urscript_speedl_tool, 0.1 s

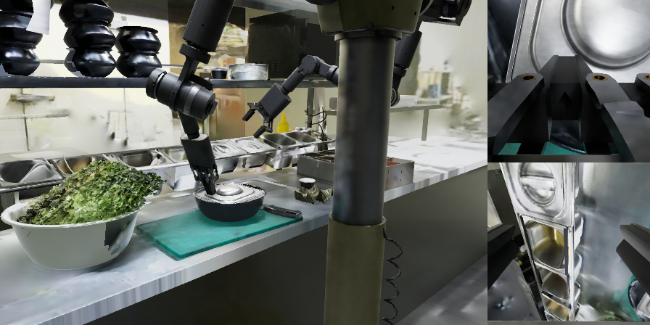R 24 165 1535, -62 72 31, 48 66 -57, 76. L -109 337 1238, 21 93 31, 84 -1 -55, 0. Camera 444, 0 19 98, 100 0 0

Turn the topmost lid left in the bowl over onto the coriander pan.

speedl(in_tool([0.000, 0.000, 0.000, 0.00, 0.00, 0.00]), a=5) # right
rq_move(1) # right
speedl(in_tool([-0.014, 0.025, 0.000, 0.05, 0.01, -0.11]), a=5) # left
rq_move(255) # left
